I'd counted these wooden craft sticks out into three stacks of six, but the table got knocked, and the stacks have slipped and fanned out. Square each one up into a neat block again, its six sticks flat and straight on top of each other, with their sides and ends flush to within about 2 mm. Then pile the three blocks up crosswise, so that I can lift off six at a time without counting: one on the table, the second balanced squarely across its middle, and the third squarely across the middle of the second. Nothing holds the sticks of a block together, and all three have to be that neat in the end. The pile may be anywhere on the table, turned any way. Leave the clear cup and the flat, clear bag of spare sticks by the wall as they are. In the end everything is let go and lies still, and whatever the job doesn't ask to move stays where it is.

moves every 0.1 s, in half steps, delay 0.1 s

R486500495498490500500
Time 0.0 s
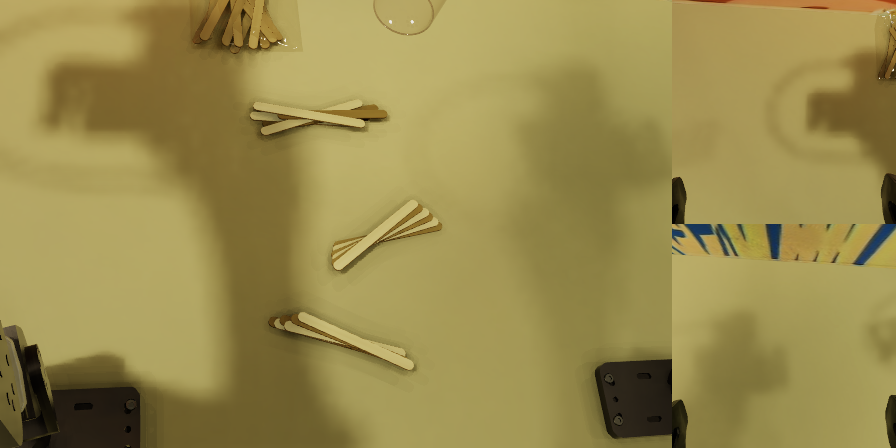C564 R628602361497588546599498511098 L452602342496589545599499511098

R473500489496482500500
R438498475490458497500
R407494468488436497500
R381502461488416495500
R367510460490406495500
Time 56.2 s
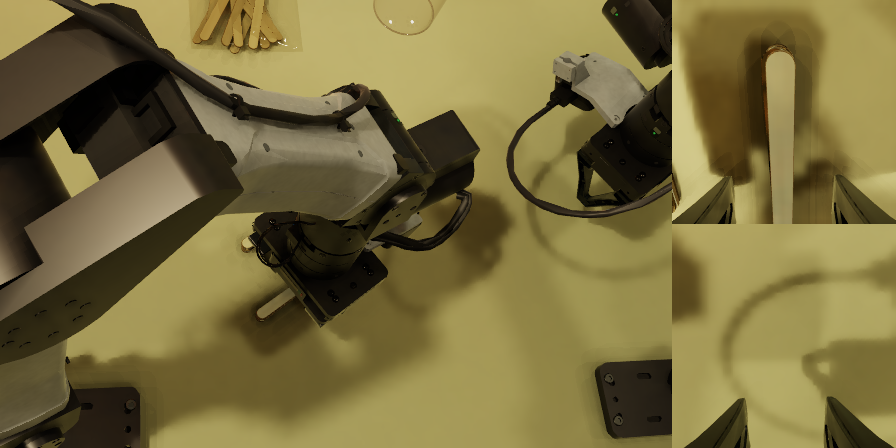C564 R597662337502600499576500565038 L527674311495600497565501424050

L506428521503502492486
L508436537505502488486
L495462570505506492493
L484478593503510494500
L483490587500514496500
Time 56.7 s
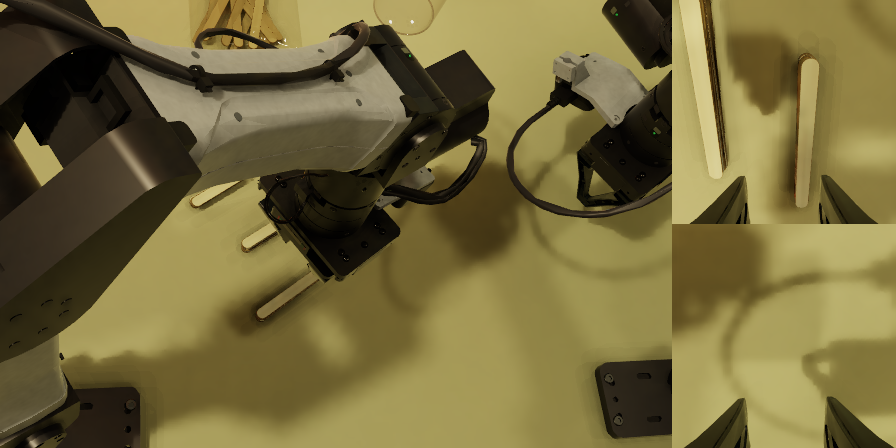C564 R597662337502600499576500565038 L527664318498600499566501425037

L484502561498516502500
L491502527498516502500
L497500512500512500500
L498498504500508500500
L496498502
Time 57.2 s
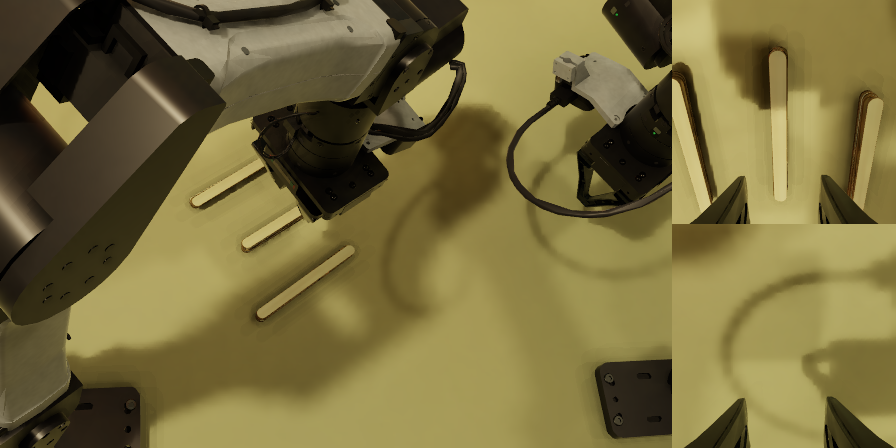C564 R597662337502600499576500565038 L525664328498600499562500422037

L496498502
L496498502
L496498502
hold
hold
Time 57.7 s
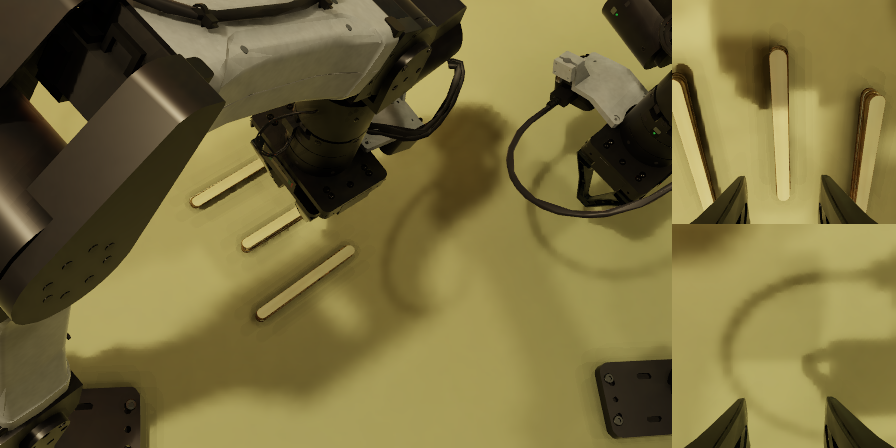C564 R597662337502600499576500565038 L525664328498600499561500421037

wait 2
L496512498
L494526495
L487544489498498500500
L478558482496496504500
L474560477493496505500
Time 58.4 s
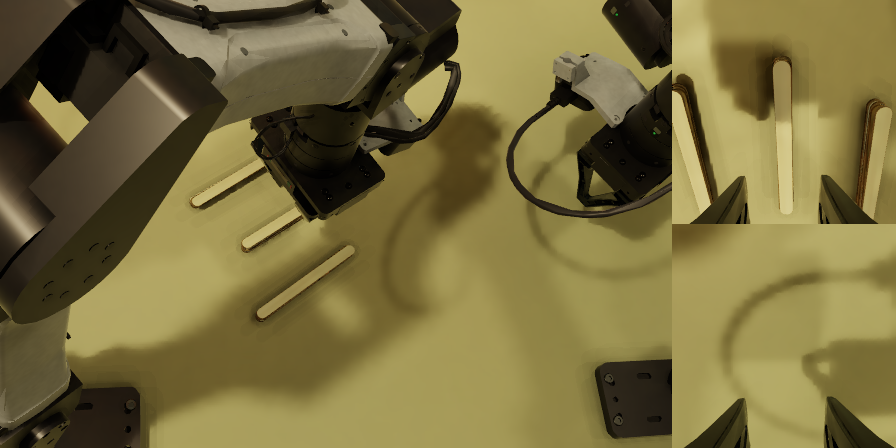C564 R597662337502600499576500565038 L525666329500600501561501421037

L478558480495496506500
L482554482493498505500
L484550482493498505500
L486540484493498505500
L486534482495498506500
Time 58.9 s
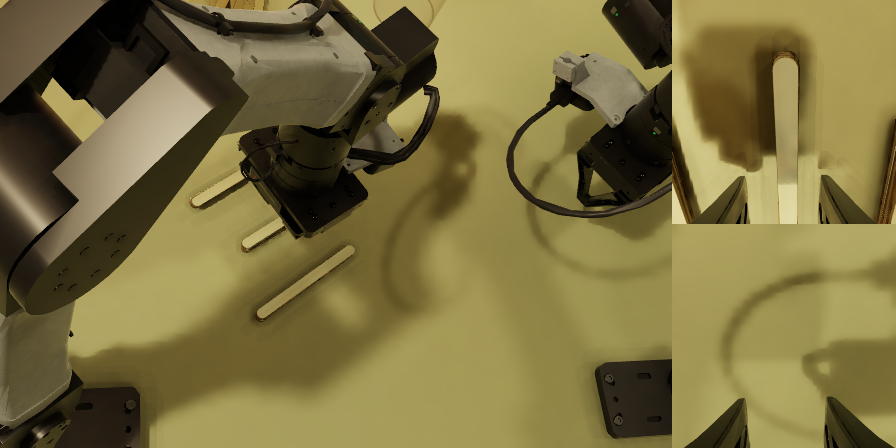C564 R597662337502600499576500565038 L524674328499600500561501421037

L486526482496498504500
L486524482496498504500
L486520484496498504500
L488518485496498504500
L488518485496498504500
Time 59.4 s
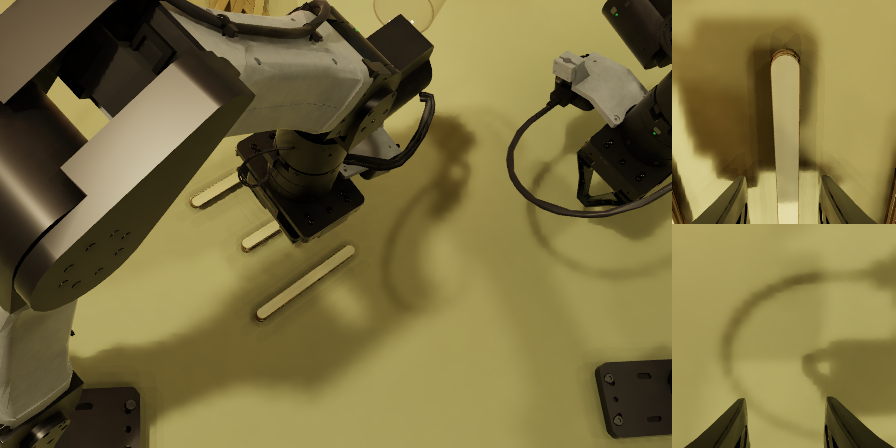C564 R597662337502600499576500565038 L524675328499600500561501421037

L488518485496498504500
L491514489
L497508494
L498506496
L498506496
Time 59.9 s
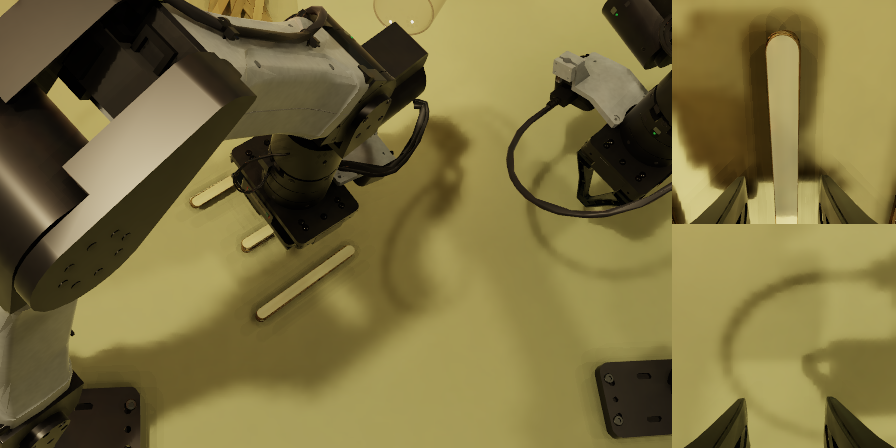C564 R597662337502600499576500565038 L522677327498600499561501421037

L496506496498498502472
L496506496498498502472
L498506496498498502488
L498506496
L498506496
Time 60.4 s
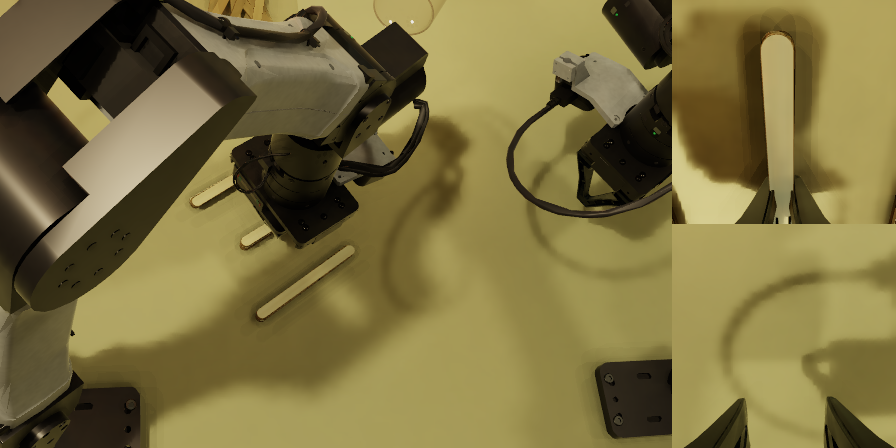C564 R597662337502600499576500565038 L522677327498600499561501421009

L496506496
L498496496
L498486496
L498460496
L502434500
L515426506505486494500
L531426513511474489500
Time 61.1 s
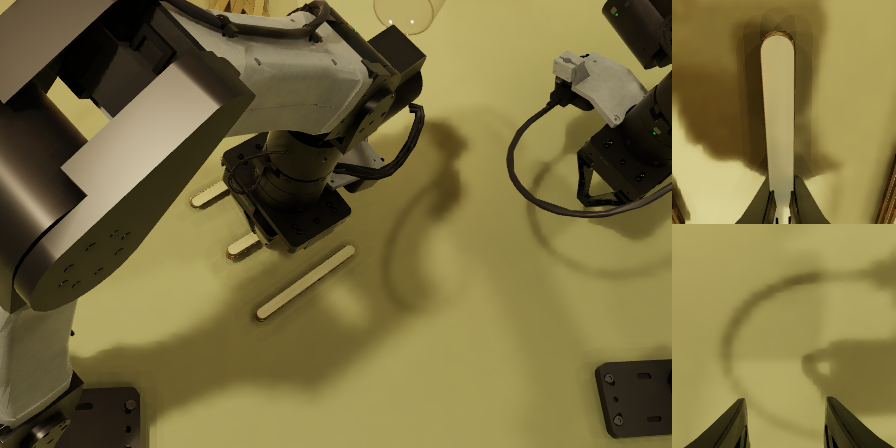C564 R597662337502600499576500565038 L519674324493600494563500422009

L534442500513442489500
L537456488513414491500
L541464474511386493500
L538468466511366493500
L536470462509352493500
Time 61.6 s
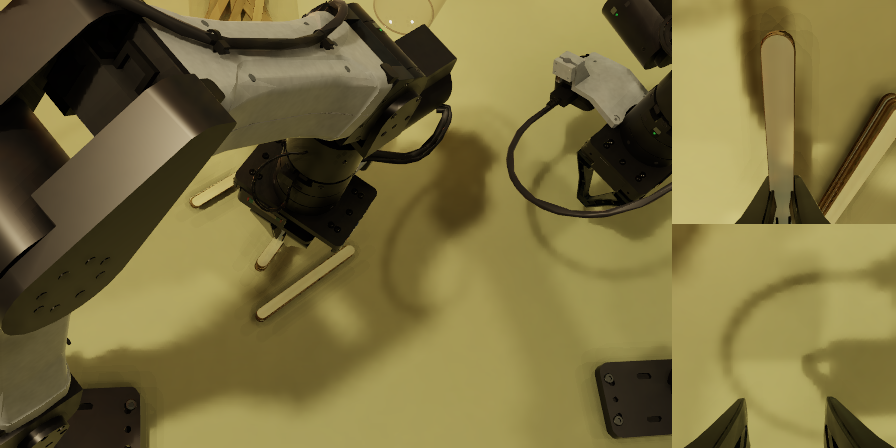C564 R597662337502600499576500565038 L523669321494600495589503455009

L533472457509346495500
L527478455504350496500
L525482456504358496500
L518488466505384494500
L515494475505410494500
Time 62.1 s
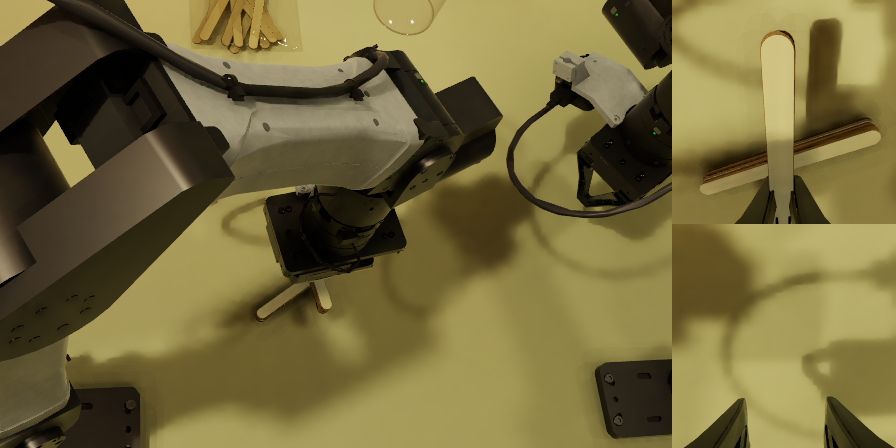C564 R597662337502600499576500565038 L528668312496600496590505544009

L509500487503444494500
L509502493503468494500
L505498494502484496500
L505494494502494496500
L507492495
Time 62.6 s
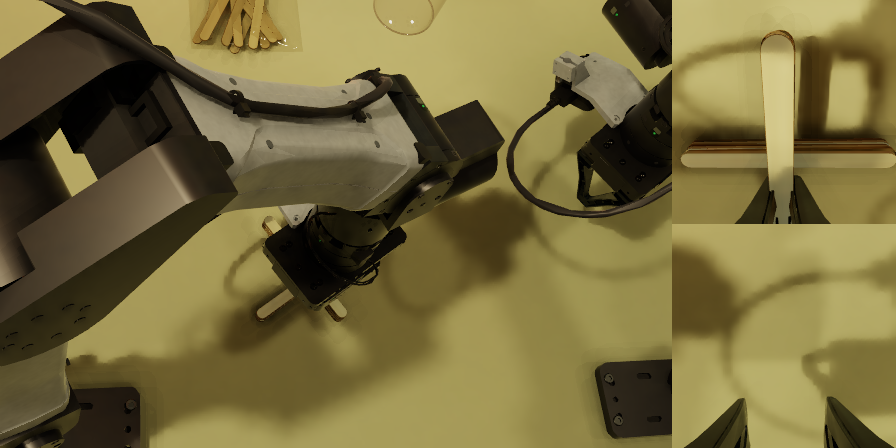C564 R597662337502600499576500565038 L529670310497600497576504564009

L505492494
L504490496
L504490496
L504490498
L504490498
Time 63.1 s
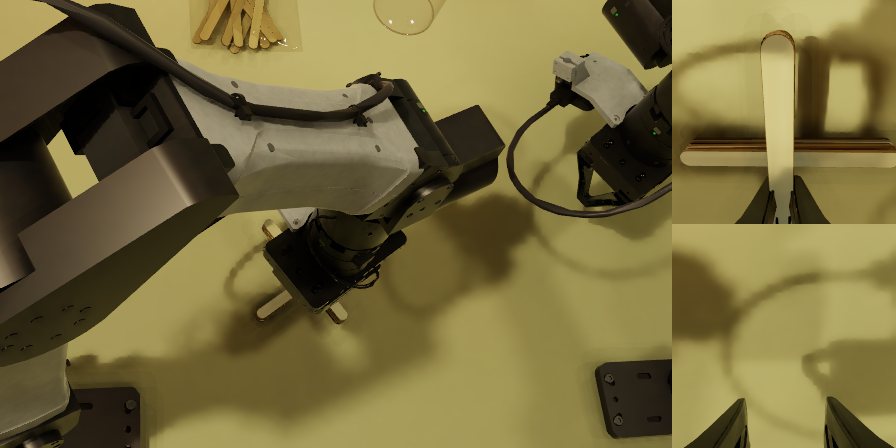C564 R597662337502600499576500565038 L529670310497600497576504565009

L504492500
L502496500
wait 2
L504498500
L510498499500504500500
L510502499
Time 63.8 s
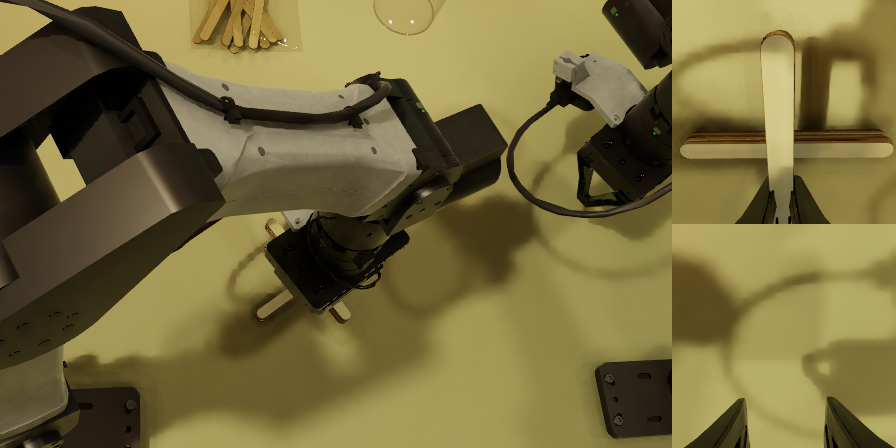C564 R597662337502600499576500565039 L530669310499600498576503564009

L508506501
L506510503
L504514502
L500518500
L496520498
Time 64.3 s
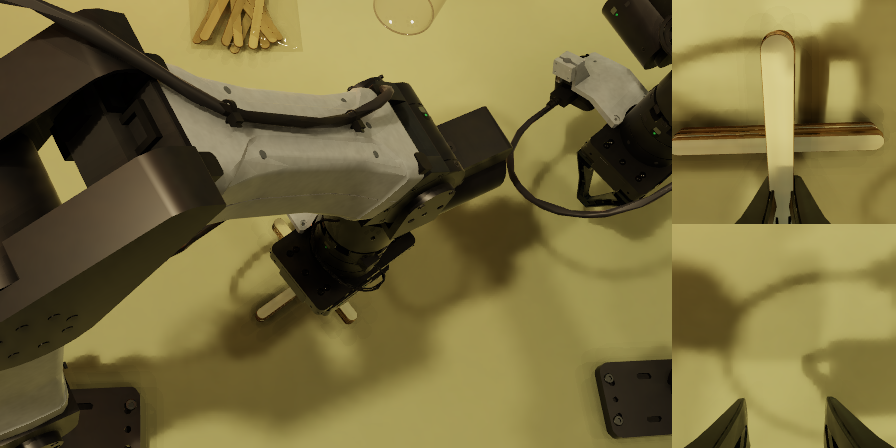C564 R597662337502600499576500565039 L531670310501600499577500564009

L496522498495500506500
L496522498495500506500
L496520498495502506500
L494518497495500506500
L494518497495500506500
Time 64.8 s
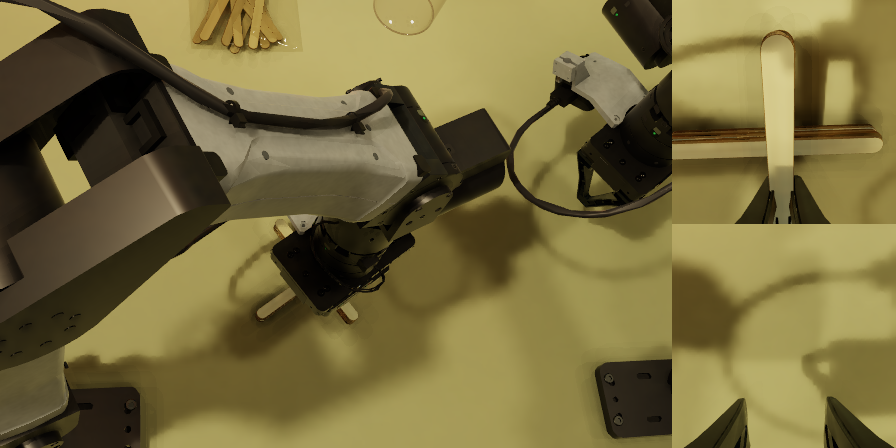C564 R597662337502600499576500565039 L531670310501600499577500564009

L494518497495500506500
L494518497495500506500
L494514497
L496508498
hold
hold
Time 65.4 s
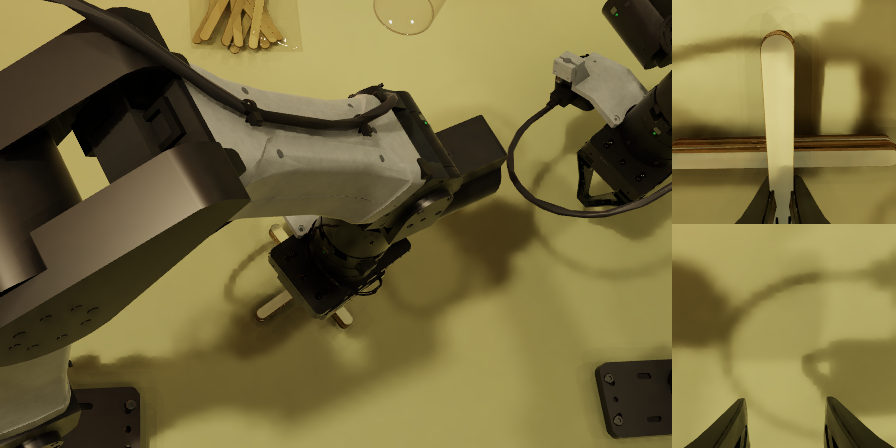C564 R597662337502600499576500565039 L531672310499600498577502564009

hold
L500500498500502500540
L500500498500502500540
L500500500500500500521
hold
hold
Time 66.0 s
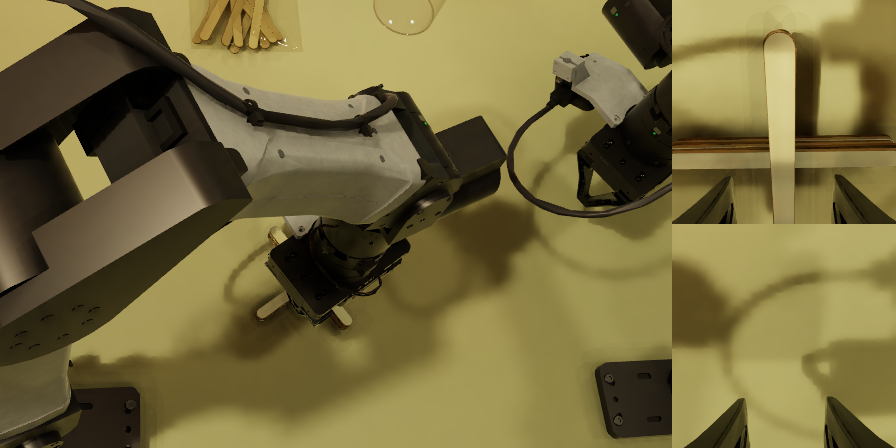C564 R597662337502600499576500565039 L531673309499600498577503564050

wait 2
L502492500
L500484500
L502462500
L506442503
L512436517505514492500
L513438531505526486500
L497452548505560486486
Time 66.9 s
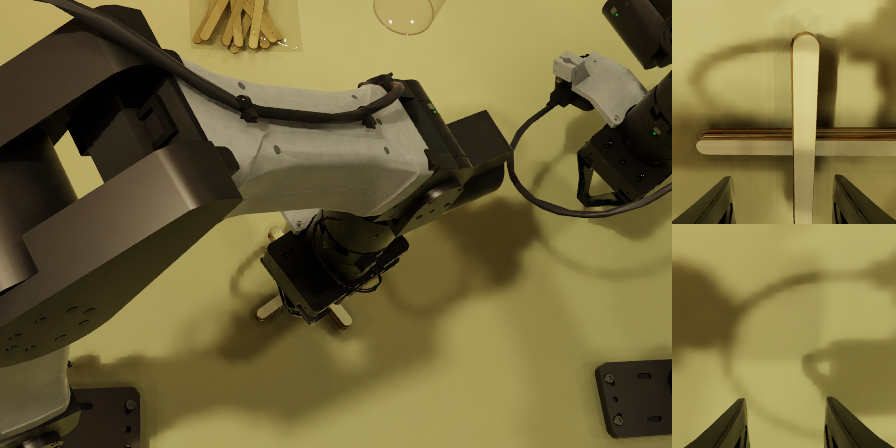C564 R597662337502600499576500565039 L528669308494600495579508561050

L481462564503586488486
L470468579503618488493
L465468587503640488500
L462470591505654488500
L460472590505660490500
